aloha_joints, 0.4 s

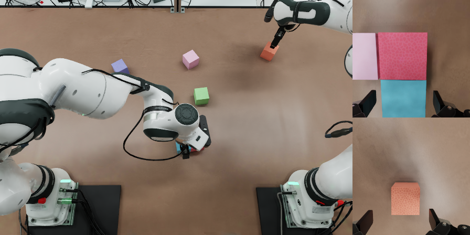R joints 5 32 0 -97 1 130 -55, 670 -467 112, 0 0 -100, 86 -51 0, 89. L joints -47 29 -25 -122 23 145 -8, 172 -16 42, 0 0 -100, -99 -15 0, 89. Camera -86 7 1022, 36 1 -93, 1 -100 0
[-0.819, 0.499, -0.445, -2.124, 0.408, 2.537, -0.148, 1.00, 0.081, 0.560, -0.006, -1.701, 0.011, 2.266, -0.954, 1.00]

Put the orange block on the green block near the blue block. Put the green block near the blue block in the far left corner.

[-0.795, 0.451, -0.470, -2.136, 0.372, 2.506, -0.118, 1.00, 0.081, 0.560, -0.006, -1.701, 0.011, 2.266, -0.954, 0.99]
